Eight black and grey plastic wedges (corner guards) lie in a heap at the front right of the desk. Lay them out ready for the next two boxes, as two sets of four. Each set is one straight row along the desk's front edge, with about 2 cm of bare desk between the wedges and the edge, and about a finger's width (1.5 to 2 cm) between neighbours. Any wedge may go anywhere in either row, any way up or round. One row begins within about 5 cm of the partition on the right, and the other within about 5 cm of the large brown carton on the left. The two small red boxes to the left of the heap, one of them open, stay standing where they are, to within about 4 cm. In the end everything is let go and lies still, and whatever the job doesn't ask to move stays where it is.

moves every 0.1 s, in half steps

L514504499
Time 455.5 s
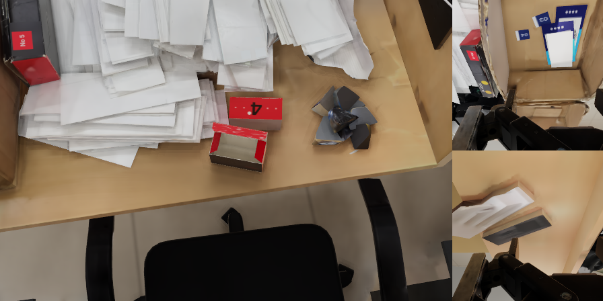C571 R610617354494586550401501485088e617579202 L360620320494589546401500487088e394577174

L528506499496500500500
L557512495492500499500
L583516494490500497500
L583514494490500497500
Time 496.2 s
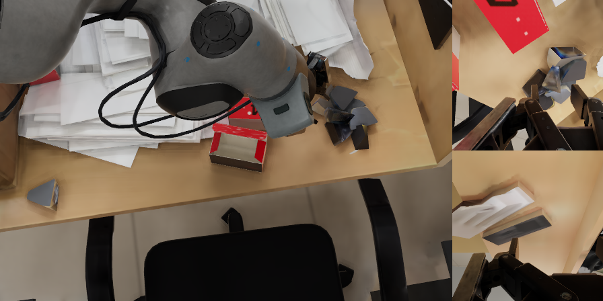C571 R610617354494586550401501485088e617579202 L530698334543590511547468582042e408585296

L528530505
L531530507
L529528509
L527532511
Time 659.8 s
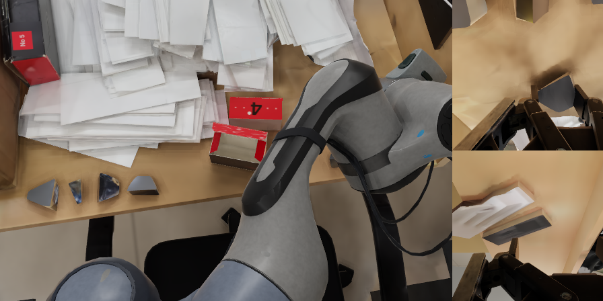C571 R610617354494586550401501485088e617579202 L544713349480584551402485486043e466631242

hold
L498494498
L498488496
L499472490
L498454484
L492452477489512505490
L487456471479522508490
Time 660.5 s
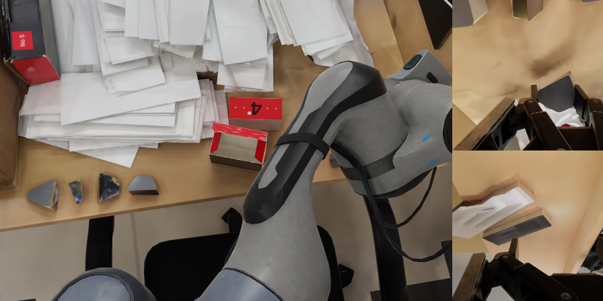C571 R610617354494586550401501485088e617579202 L544709347480583552402482490043e466629239

L477466468469532511490
L473476463463536511490
L471486461461538510490
L474490457459540508490
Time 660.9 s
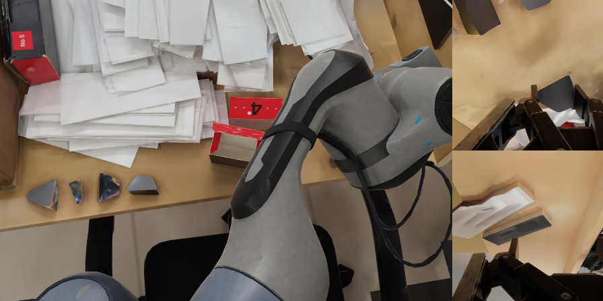C571 R610617354494586550401501485088e617579202 L539705344480588543404473511043e466621237

L478492456459540508490
L482492454459542508490
L484490454459542508490
L484488456459542508490
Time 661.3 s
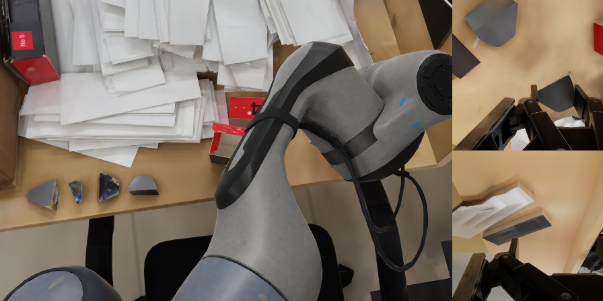C571 R610617354494586550401501485088e617579202 L535706339481593532412469535043e464614237

L486488458459542508490
L488486459459542506490
L494486461462544502490
L497484464464544499490
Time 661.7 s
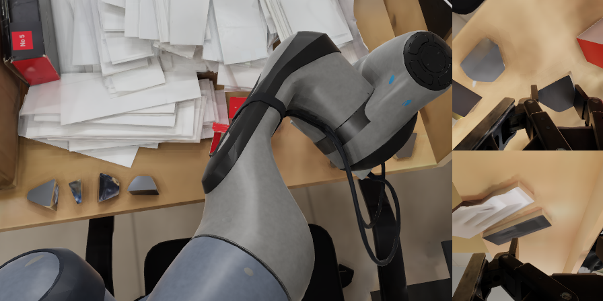C571 R610617354494586550401501485088e617579202 L531706335481596520424472558043e463608240

L499484466464546497490
L499482464464546497490
L501482464464548497490
L503482464464548495490
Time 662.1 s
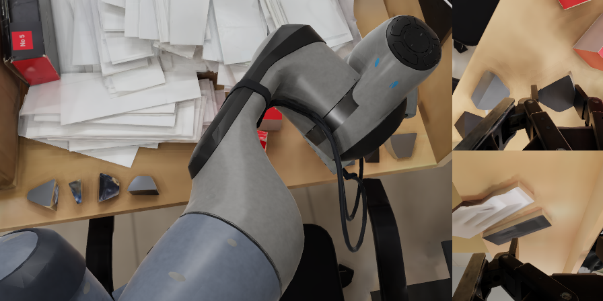C571 R610617354494586550401501485088e617579202 L529707330482598510440481578043e461604243

L505480464466548495490
L505480464466548495490
L505478466466548495490
L505478466466548495490
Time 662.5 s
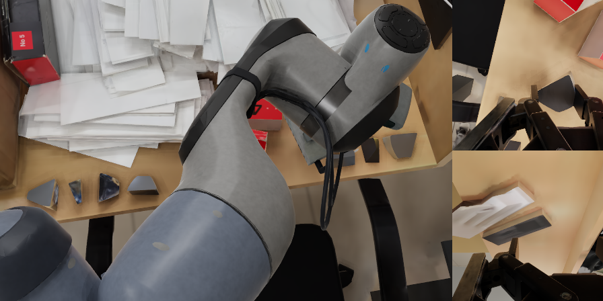C571 R610617354494586550401501485088e617579202 L527708326482598499461494592043e459601246

L507476472467548491490
L508474477469548489490
L510472481469548487490
L512470483469548485490
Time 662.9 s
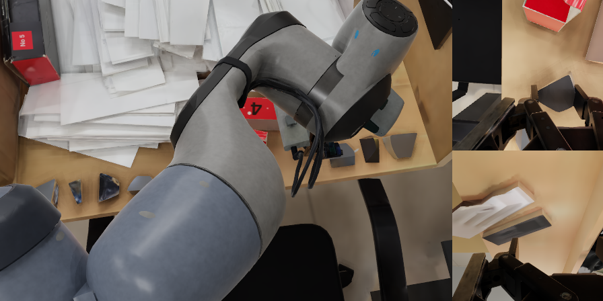C571 R610617354494586550401501485088e617579202 L524709322483598489484508598043e458599250

L514470483469550483490e485486537
L515468485470550481490e485490537
L519470486470548481490
L524472482468548479490
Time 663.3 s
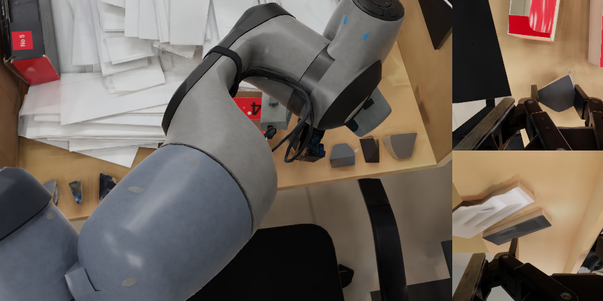C571 R610617354494586550401501485088e617579202 L521710320482596481510521597043e457599253

L528476483470542479490
L528478485472538479490
L529482489480524482490
L531484491485514485490
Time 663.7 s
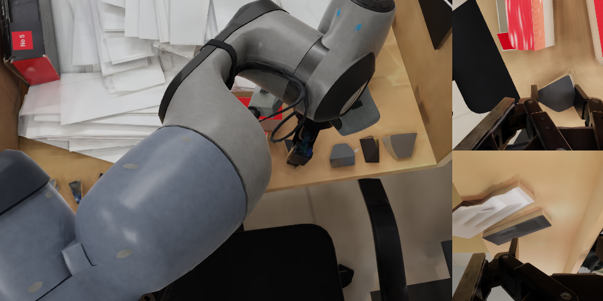C571 R610617354494586550401501485088e617579202 L520712318482595474527531591043e456599256

L533486491491506487490e501508506
L535484493493504489490e504508502
L531490495495502491490
L526494496497502492490
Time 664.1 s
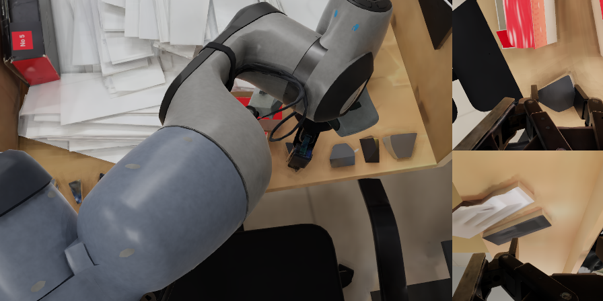C571 R610617354494586550401501485088e617579202 L520712316483594472529532590043e456600256

L526494496497502492490
L526492498497502492490
L526490500497502492490
L526490500499502492490
L526490500499502492490
L526490500499502492490
L526490500499502492490
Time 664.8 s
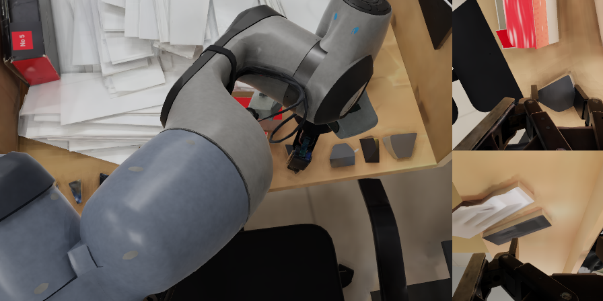C571 R610617354494586550401501485088e617579202 L520713316483594471529533590043e456600256

L526490500499500492490
L524490502499500494490
L520492506
L515492507
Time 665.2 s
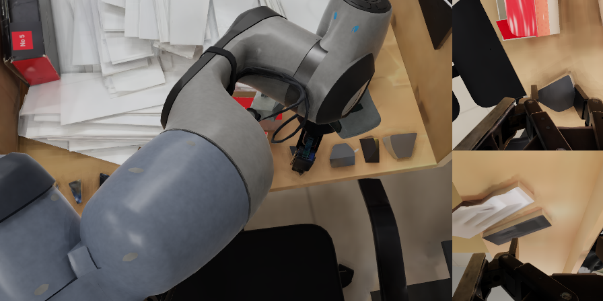C571 R610617354494586550401501485088e617579202 L523712315486594470530533590043e456600256

L511494507
L506498505
hold
hold
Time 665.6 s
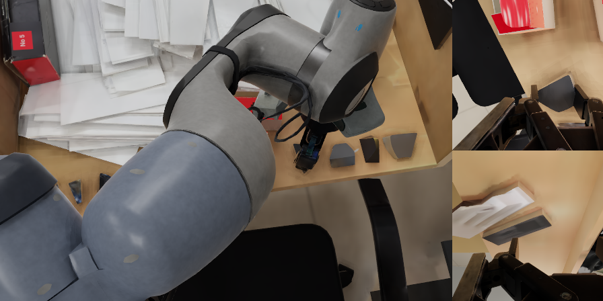C571 R610617354494586550401501485088e617579202 L524712316486595471531532590043e457601256

hold
hold
hold
hold
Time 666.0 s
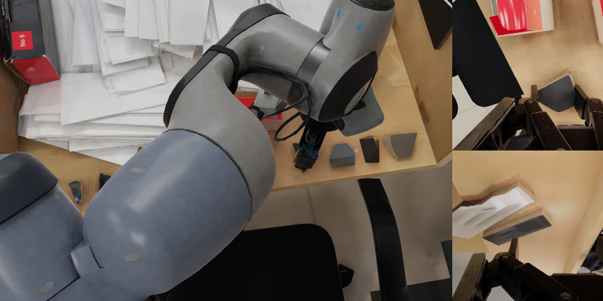C571 R610617354494586550401501485088e617579202 L524712316486595471531532590043e457601256

hold
hold
hold
hold
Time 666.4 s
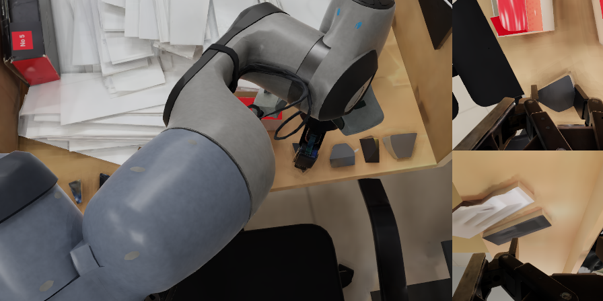C571 R610617354494586550401501485088e617579202 L523712316486594471530533590043e457601256

L502500498500500500524
L502500498500500500524
L500498498500500500524
L500498500500500500517
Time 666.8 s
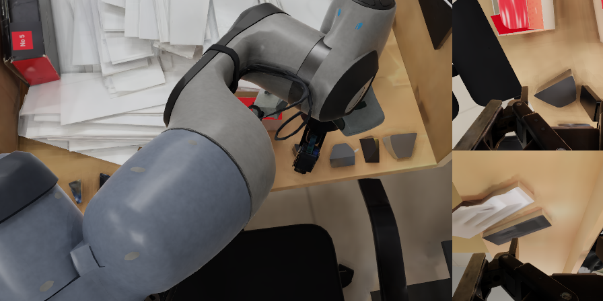C571 R610617354494586550401501485088e617579202 L524712316486594470531533589064e457601256

L500498500500500500505
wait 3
L500492502
L500486502
L500468504
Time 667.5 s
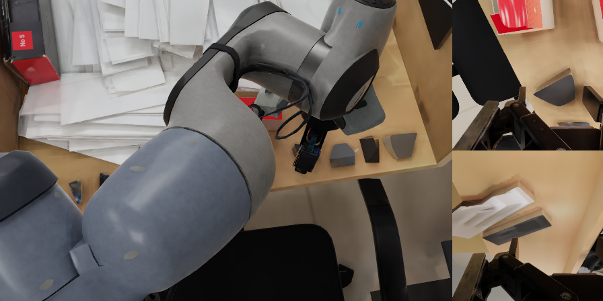C571 R610617354494586550401501485088e617579202 L524711316486594470531533589066e456601257

L499450506
L489420505504488502500
L477396506507476507500
L460378500513462509505
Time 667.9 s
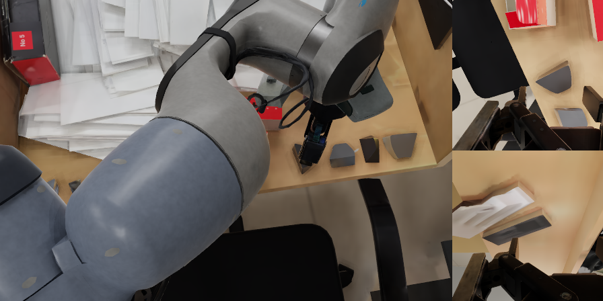C571 R610617354494586550401501485088e617579202 L525702318488595470525532592067e455597256

L445370491515456513505
L434386480515450513507e457402426
L428406471513448513500e455408425
L428430471511446511500
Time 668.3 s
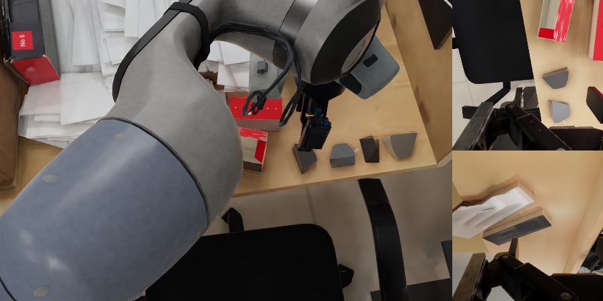C571 R610617354494586550401501485088e617579202 L520684318490596474500526597074e450586250

L432448474509446509500
L434458478509446507500
L435462482511446507500
L435464482512444505500
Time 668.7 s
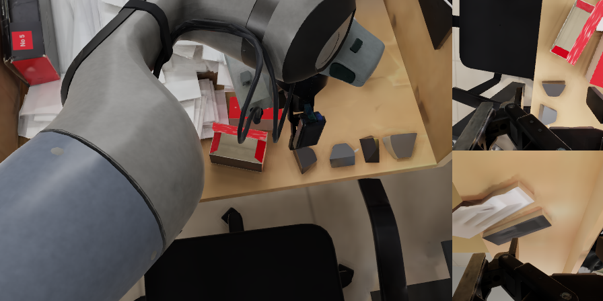C571 R610617354494586550401501485088e617579202 L514677317493597475475523594074e445579244

L434462480512444505500
L434462478512446505505
L432464478512446505505e435440448
L434464478512446505506e434444450
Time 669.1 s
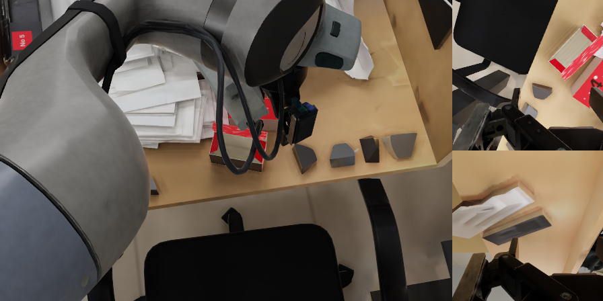C571 R610617354494586550401501485088e617579202 L507668316498598480446516583079e437570238

L434466478512446505500
L434470478509446507500
L436472478510446505500
L436474478510446505500
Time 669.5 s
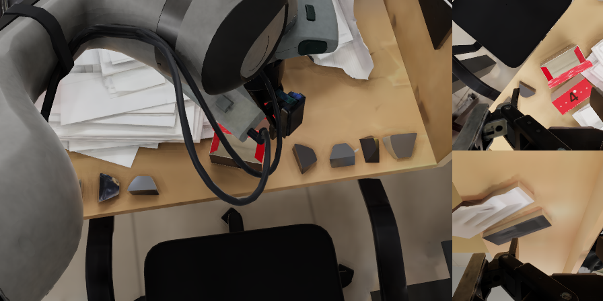C571 R610617354494586550401501485088e617579202 L500661315501599485425510565080e430565231

L436474478510446505500
L436476478508446505500
L438478478508446505500
L437482482509446507505
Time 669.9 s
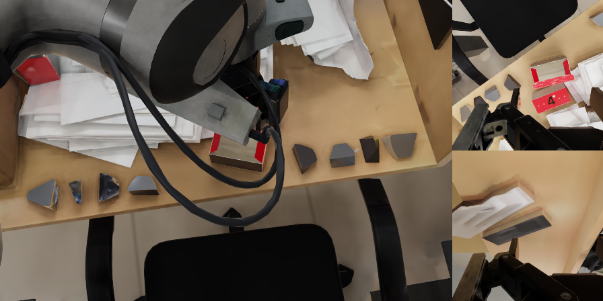C571 R610617354494586550401501485088e617579202 L493653313504599489409508542080e422561225

L435482484509446507505
L433482488511446509506
L431480489513444511500
L433480488513446511500
